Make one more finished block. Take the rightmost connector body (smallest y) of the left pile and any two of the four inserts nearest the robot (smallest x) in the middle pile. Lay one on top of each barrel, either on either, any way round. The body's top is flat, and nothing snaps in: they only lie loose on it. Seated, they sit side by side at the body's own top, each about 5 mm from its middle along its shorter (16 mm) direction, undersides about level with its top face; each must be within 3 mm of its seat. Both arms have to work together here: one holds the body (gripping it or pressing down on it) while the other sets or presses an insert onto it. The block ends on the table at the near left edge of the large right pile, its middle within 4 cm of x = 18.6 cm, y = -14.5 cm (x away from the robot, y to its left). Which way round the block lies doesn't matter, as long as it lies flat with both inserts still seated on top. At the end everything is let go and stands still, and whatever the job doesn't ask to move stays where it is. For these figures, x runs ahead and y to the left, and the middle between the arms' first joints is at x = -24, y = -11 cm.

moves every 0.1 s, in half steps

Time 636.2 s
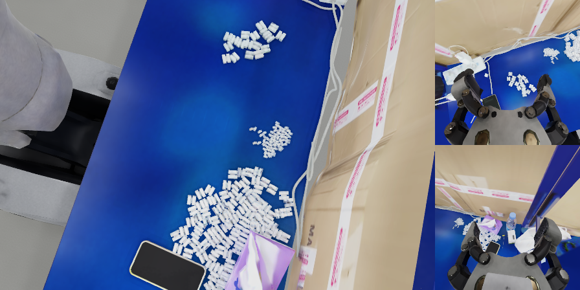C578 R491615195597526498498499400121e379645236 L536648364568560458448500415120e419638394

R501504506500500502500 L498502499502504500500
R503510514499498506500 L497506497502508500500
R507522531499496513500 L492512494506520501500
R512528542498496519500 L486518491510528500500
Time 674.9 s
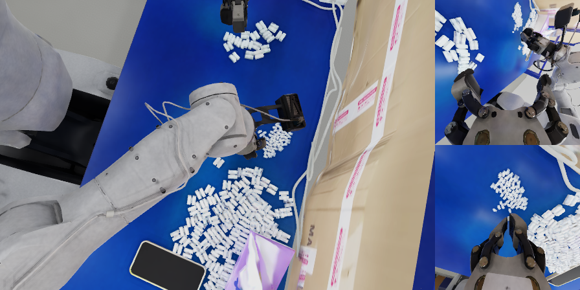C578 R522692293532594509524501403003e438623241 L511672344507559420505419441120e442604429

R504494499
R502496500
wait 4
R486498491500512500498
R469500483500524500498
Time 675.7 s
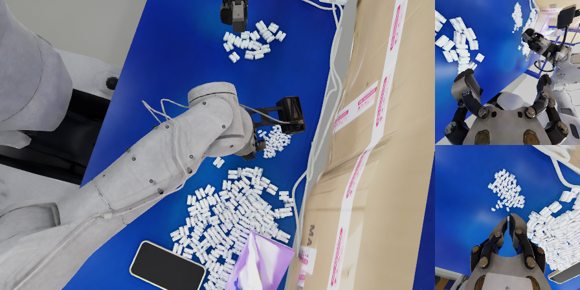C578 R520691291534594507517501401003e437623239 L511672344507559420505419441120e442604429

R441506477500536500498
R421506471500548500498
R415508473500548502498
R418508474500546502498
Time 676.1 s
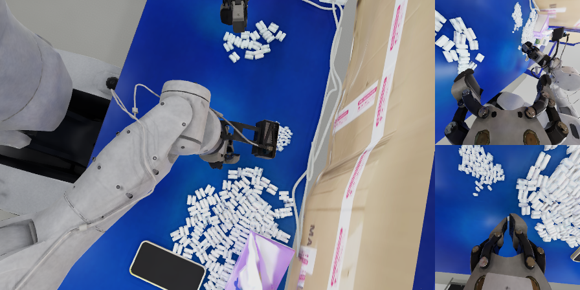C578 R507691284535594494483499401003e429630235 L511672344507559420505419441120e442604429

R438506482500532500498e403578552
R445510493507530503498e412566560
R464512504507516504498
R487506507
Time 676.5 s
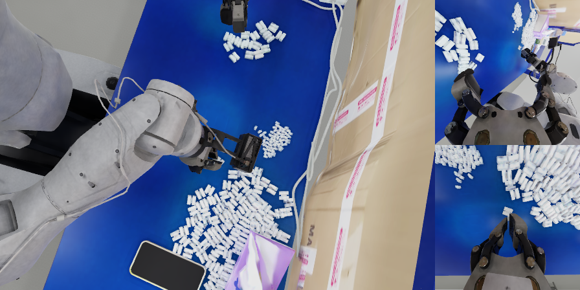C578 R499692282533594490468501405003e416640242 L511672344507559420505419441120e442604429

R497502503
hold
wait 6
R506504501
R511508502
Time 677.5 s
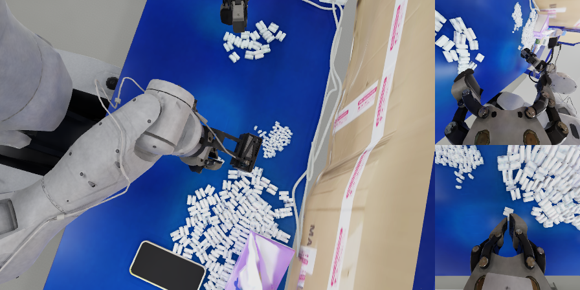C578 R500693282533594490468501405003e415640243 L511672344507559420505419441120e442604429

R507512503
R505512503e483512539
R502510501e476516547
R493512506
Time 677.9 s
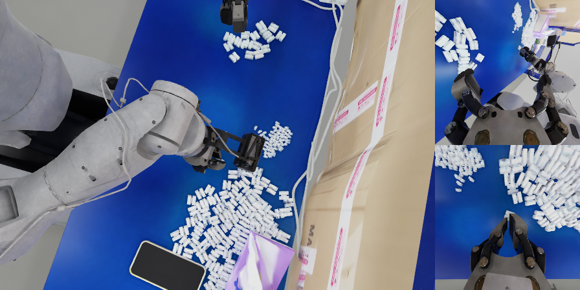C578 R501694282533594490468501405003e413642249 L511672344507559420505419441120e442604429

R495508503
R498506500e486506528
R500504500e486506528
R495506505
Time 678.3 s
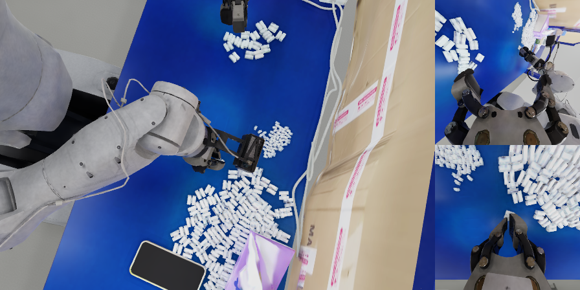C578 R501695282533594490468501405003e411643253 L511672344507559420505419441120e442604429

hold
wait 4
R500500500500500500514
R500500500500500500508
R500498500
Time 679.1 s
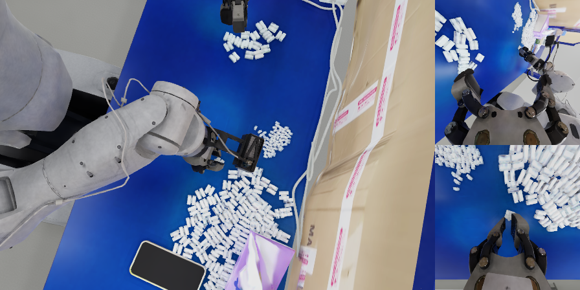C578 R501695282533594490468501405011e411643254 L511672344507559420505419441120e442604429

R500496500e486504534
R500488500e483504541
R494486508
R498480499502498500500
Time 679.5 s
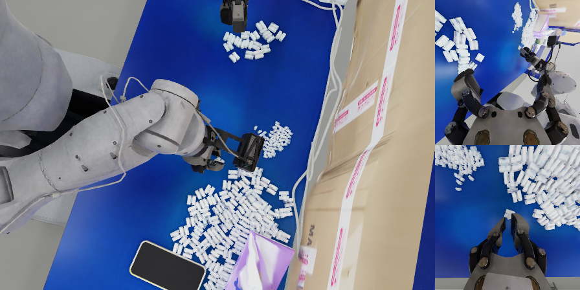C578 R501693282533594490468501405011e408643258 L511672344507559420505419441120e442604429

R501478496e490502519
R498474474498488492500e470508503
R493472461501480487500
R492466430500474484540
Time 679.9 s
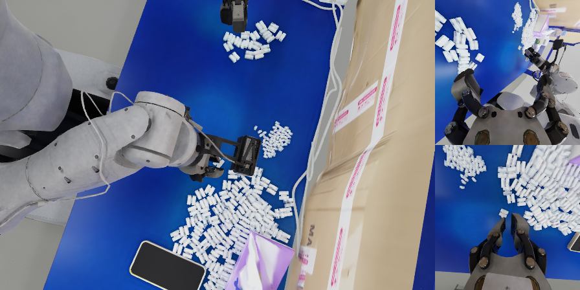C578 R500687277540592494480502402017e403645254 L511672344507559420505419441120e442604429

R490458416499470480540
R490452408497468478540
R488452408497468478540
R491452410497472480540
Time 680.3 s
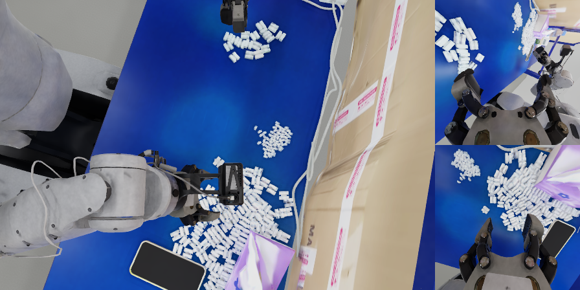C578 R499678260553584505505503400075e392645238 L511672344507559420505419441120e442604429

R488454408498476482540
R491460420497484488537
R492466430496492493523
R494476456499496496510
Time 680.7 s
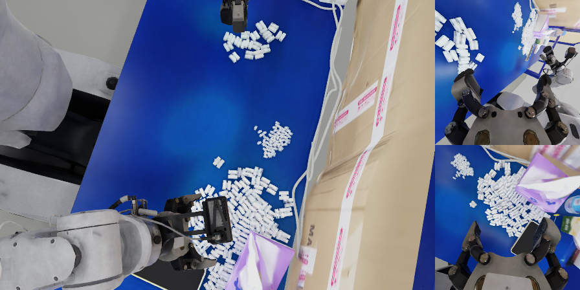C578 R497671245559580510516501401119e385642227 L511672344507559420505419441120e442604429

R497486470e494486466
R497494488e500490475
R501494496
R501496504
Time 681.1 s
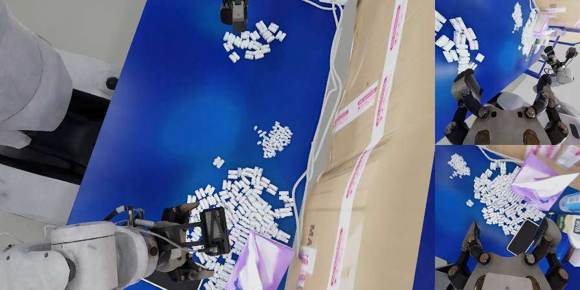C578 R496670243559580510516501401120e385641224 L511672344507559420505419441120e442604429

R502496501
R502496501
hold
hold
hold
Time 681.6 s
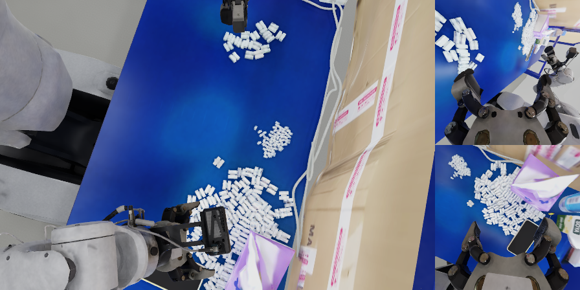C578 R497669243559580510516501401120e385641224 L511672344507559420505419441120e442604429

hold
hold
hold
hold
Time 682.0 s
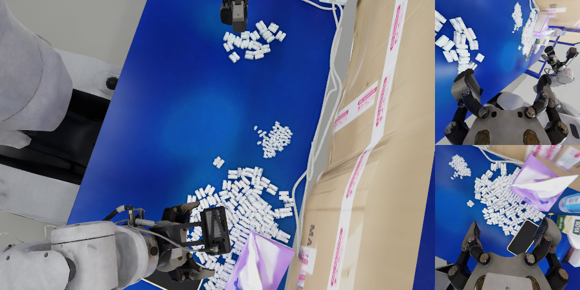C578 R497669243559580510516501401120e385641224 L511672344507559420505419441120e442604429

hold
hold
hold
hold
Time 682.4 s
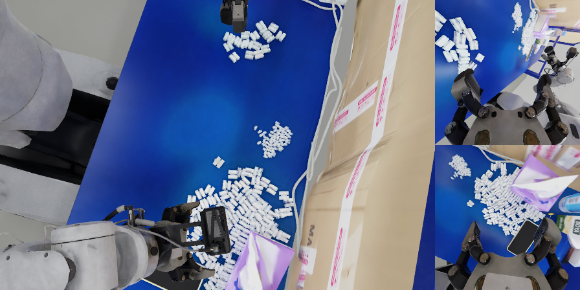C578 R497669243559580510516501401120e385641224 L511672344507559420505419441120e442604429

done
